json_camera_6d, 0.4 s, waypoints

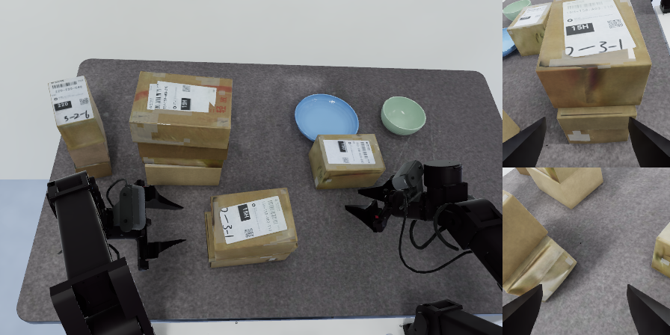R 230 71 851, -78 -4 63, 58 -45 68, 68. L -145 113 781, 81 9 59, 14 93 -34, 64. Camera 911, 11 -54 -84
{"right": {"position": [0.230, 0.071, 0.851], "rotation": [-0.253, -0.894, -0.369, 0.577, -0.446, 0.684], "gripper": 0.068}, "left": {"position": [-0.145, 0.113, 0.781], "rotation": [0.576, -0.354, -0.737, 0.138, 0.930, -0.339], "gripper": 0.064}}

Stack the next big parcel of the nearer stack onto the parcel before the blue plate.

{"right": {"position": [0.176, 0.081, 0.824], "rotation": [-0.330, -0.590, -0.737, 0.233, -0.807, 0.542], "gripper": 0.068}, "left": {"position": [-0.145, 0.113, 0.781], "rotation": [0.577, -0.355, -0.736, 0.138, 0.930, -0.340], "gripper": 0.064}}
